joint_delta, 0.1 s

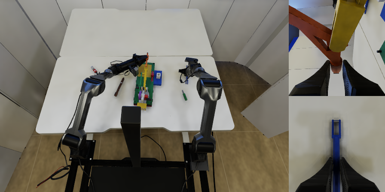R joints -2 135 -93 -8 23 13, 548 -321 17, 51 -6 -86, -12 -99 -1, 10. L joints -16 152 -112 58 -60 53, 565 -15 137, 45 -89 7, 12 -2 -99, 18. Camera -198 -17 968, 50 0 -87, 3 -100 2

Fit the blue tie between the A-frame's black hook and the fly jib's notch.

R501497502502505499490 L500500500500500500486
